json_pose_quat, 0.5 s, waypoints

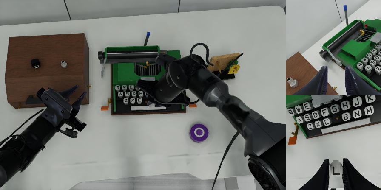R 319 -67 144, 5 29 -95, -31 -90 -29, 14. L 339 132 188, 77 -53 -36, -63 -72 -30, 20. Camera 23 -17 946, 37 -2 -93, -7 -100 0
{"right": {"position": [0.319, -0.067, 0.144], "rotation": [0.151, -0.976, 0.159, 0.001], "gripper": 0.014}, "left": {"position": [0.339, 0.132, 0.188], "rotation": [0.076, 0.737, -0.369, 0.561], "gripper": 0.020}}

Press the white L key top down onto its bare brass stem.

{"right": {"position": [0.371, -0.129, 0.082], "rotation": [0.016, -0.995, 0.034, -0.092], "gripper": 0.000}, "left": {"position": [0.452, 0.185, 0.166], "rotation": [0.159, 0.781, -0.275, 0.537], "gripper": 0.021}}
